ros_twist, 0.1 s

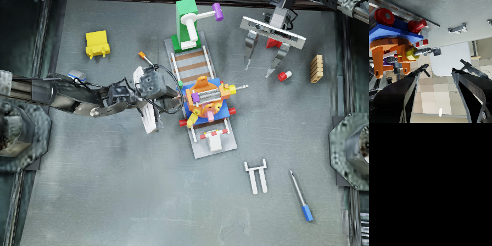R 159 -154 143, -78 26 -57, -37 -93 8, 44. L 86 23 114, 25 -85 -47, 96 29 -2, 0. Camera -184 7 948, 25 1 -97, 5 -100 1

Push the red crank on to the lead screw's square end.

right_twist: {linear: {x: -0.002, y: -0.029, z: -0.014}, angular: {x: 0.42, y: -0.32, z: 0.36}}
right_gripper: {position: 0.044}
left_twist: {linear: {x: 0.000, y: 0.000, z: 0.000}, angular: {x: 0.00, y: 0.00, z: 0.00}}
left_gripper: {position: 0.000}
